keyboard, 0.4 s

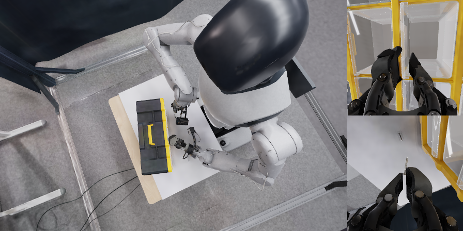R 14 1069 269, -15 99 -7, -99 -15 3, 4. L -30 1052 82, -89 -15 42, -18 98 -3, 10. Camera 1244, -1 98 21, 100 1 0

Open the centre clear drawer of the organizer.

R> a4 r54 s12 i4 q7 x4 L> d10 x10
